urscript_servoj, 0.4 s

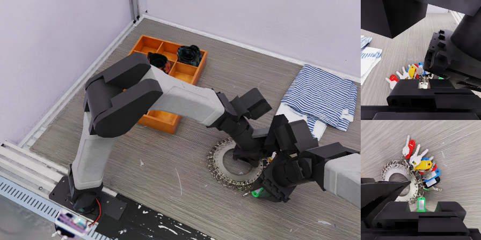R joints 40 85 50 -38 -4 59, 184 -88 44, 18 24 -96, -30 -91 -28, 18. L joints -45 113 72 -13 31 36, 271 -64 23, -3 -72 -70, -100 3 1, 0. Camera -126 -3 719, 53 22 -82, 40 -92 1
servoj([0.6952, 1.4858, 0.8741, -0.6642, -0.0675, 1.0334]) # right
rq_move(193) # right
servoj([-0.7907, 1.9801, 1.2511, -0.2251, 0.5492, 0.6228]) # left
rq_move(255) # left

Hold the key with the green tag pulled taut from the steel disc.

servoj([0.6935, 1.4501, 0.8359, -0.6464, -0.0741, 1.0474]) # right
rq_move(255) # right
servoj([-0.7947, 2.0165, 1.2409, -0.2729, 0.5210, 0.6146]) # left
